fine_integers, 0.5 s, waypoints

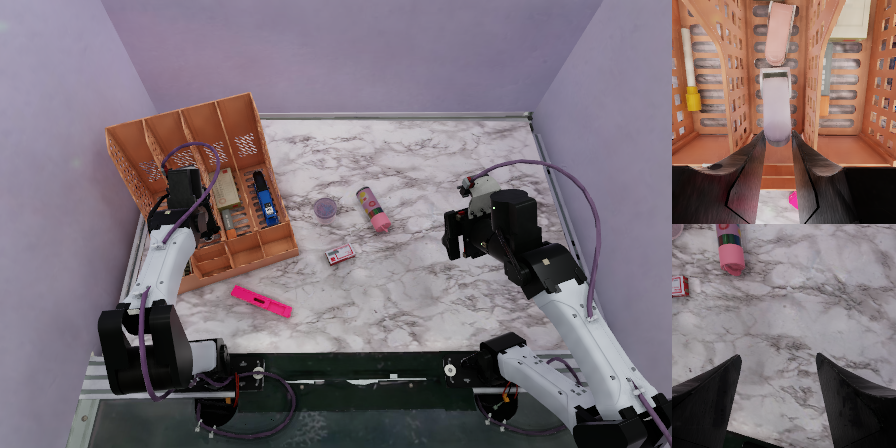R 245 -220 201, 72 24 -65, 32 -95 0, 67. L 314 352 107, 56 21 -80, 34 -94 -1, 22. Camera -146 58 961, 48 -2 -88, -2 -100 2
24481,-22008,20057,-27030,-4430,-12392,6723,31427,35236,10692,-28285,-4861,-9399,2202

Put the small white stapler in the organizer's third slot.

24490,-22005,20065,-27026,-4433,-12399,6716,31538,34821,7779,-28446,-4899,-9190,0
